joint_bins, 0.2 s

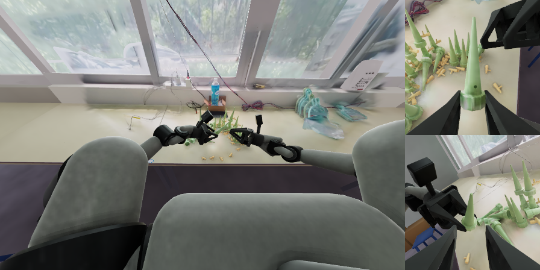R joints -27 72 -59 -114 79 -18 -42, 460 -87 154, 40 92 5, 81 -32 -49, 34. L joints -5 50 -22 -137 27 32 -33, 466 -4 130, 31 -85 -42, -94 -34 0, 28. Torso joints 549. Base. Camera 66 57 531, 70 0 -71, 0 -100 0

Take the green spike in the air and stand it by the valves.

130 125 128 128 131 128 128 95 124 130 122 131 133 122 132 65 128 128 128 128
